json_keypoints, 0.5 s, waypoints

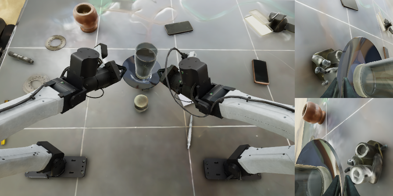R 311 -48 157, 71 51 -49, -4 -66 -75, 7. L 311 93 165, 66 -57 -49, -7 -70 71, 6. Camera -84 25 720, 46 -4 -89, 1 -100 4
{"right": {"points": [225.4, -108.5, 215.0, 311.4, -38.8, 166.7, 310.2, -56.8, 146.4]}, "left": {"points": [231.4, 160.8, 224.1, 309.7, 83.5, 174.3, 311.5, 102.0, 155.5]}}

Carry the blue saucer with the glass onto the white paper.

{"right": {"points": [331.7, -288.8, 216.0, 372.3, -187.7, 164.4, 379.8, -201.4, 148.3]}, "left": {"points": [218.6, -65.9, 220.2, 324.0, -94.4, 169.1, 317.1, -82.0, 152.5]}}
